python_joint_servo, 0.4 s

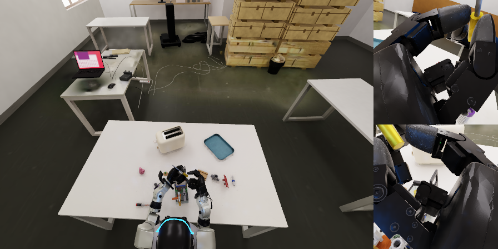R joints -2 2 -2 -44 23 52 -10, 295 -41 238, 29 91 30, 94 -32 7, 23, tips 5 70 130, 4 101 126, -40 44 61. L joints -18 1 -5 -7 -51 31 -8, 300 -19 254, -27 -68 68, -95 31 -7, 10, tips -1 -79 128, -1 -93 130, -41 -42 56. Camera -64 -54 1088, 67 3 -74, 4 -100 0
right.servo_j([-0.040, 0.036, -0.031, -0.768, 0.401, 0.915, -0.168])
right.gripper.move(0.023)
right.move_thumb(0.005, 0.070, 0.130)
right.move_index(0.004, 0.101, 0.126)
right.move_middle(-0.040, 0.044, 0.061)
left.servo_j([-0.307, 0.013, -0.096, -0.127, -0.898, 0.540, -0.135])
left.gripper.move(0.010)
left.move_thumb(-0.001, -0.079, 0.128)
left.move_index(-0.001, -0.093, 0.130)
left.move_middle(-0.041, -0.042, 0.056)

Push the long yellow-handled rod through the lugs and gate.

right.gripper.move(0.030)
left.servo_j([-0.309, 0.010, -0.111, -0.106, -0.879, 0.522, -0.150])
left.gripper.move(0.000)
